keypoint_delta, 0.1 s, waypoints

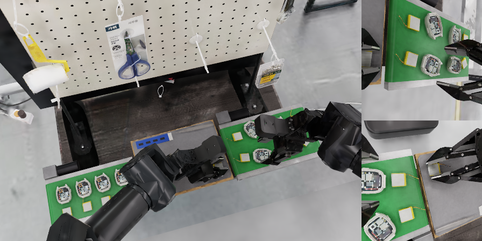R 237 1033 377, -42 91 -2, -5 0 100, 57. L 110 1070 347, 67 70 24, 33 0 -94, 25. Camera 1198, 0 91 42, 100 0 0

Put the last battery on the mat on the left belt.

R501500501500500495499500504 L500480500493500520507500480
